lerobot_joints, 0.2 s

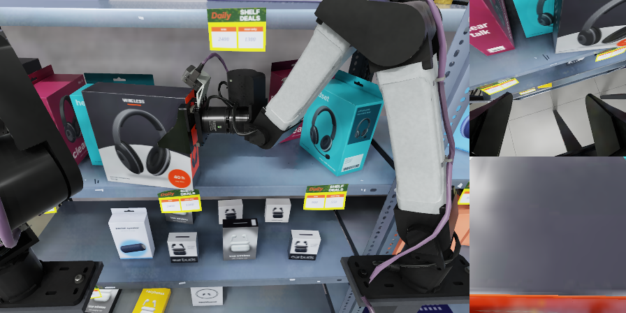R joints 46 115 52 57 -33 -2, 287 122 129, 18 98 -7, 98 -19 -1, 62. L joints 56 39 45 -70 56 59, 170 341 201, 82 -26 -51, -30 -95 0, 86. Camera -256 -4 424, 84 -3 -55, -3 -100 1
{"right_j1.pos": 46.0, "right_j2.pos": 114.9, "right_j3.pos": 52.4, "right_j4.pos": 57.4, "right_j5.pos": -33.1, "right_j6.pos": -2.0, "right_grip.pos": 71, "left_j1.pos": 55.7, "left_j2.pos": 38.9, "left_j3.pos": 44.8, "left_j4.pos": -70.1, "left_j5.pos": 55.5, "left_j6.pos": 59.4, "left_grip.pos": 99}

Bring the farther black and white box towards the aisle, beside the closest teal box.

{"right_j1.pos": 45.8, "right_j2.pos": 115.0, "right_j3.pos": 54.7, "right_j4.pos": 59.0, "right_j5.pos": -35.3, "right_j6.pos": -1.1, "right_grip.pos": 24, "left_j1.pos": 55.7, "left_j2.pos": 38.9, "left_j3.pos": 44.8, "left_j4.pos": -70.1, "left_j5.pos": 55.5, "left_j6.pos": 59.4, "left_grip.pos": 100}
